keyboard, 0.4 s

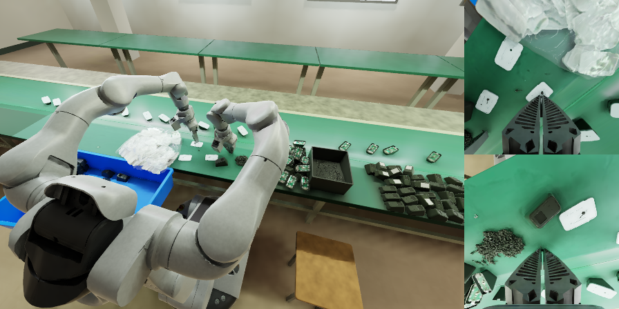R -2 734 752, 17 94 29, -85 -1 52, 5. L -212 726 834, 13 99 9, -53 0 85, 2. Camera 751, 0 71 70, 100 -1 0

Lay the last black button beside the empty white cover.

R> d1 r19 x5 L> f2 w1 x2
